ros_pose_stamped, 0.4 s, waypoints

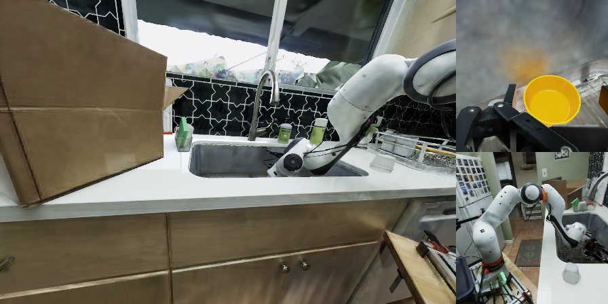R 427 611 100, 83 26 -49, 30 -95 1, 88. Camera -426 471 460, 81 49 -33, 54 -83 10
pose: {position: {x: 0.4274, y: 0.6115, z: 0.1003}, orientation: {x: -0.852, y: -0.132, z: -0.500, w: 0.075}}
gripper: {position: 0.0879}

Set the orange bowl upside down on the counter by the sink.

pose: {position: {x: 0.4539, y: 0.6185, z: 0.0490}, orientation: {x: -0.838, y: -0.128, z: -0.524, w: 0.080}}
gripper: {position: 0.0876}
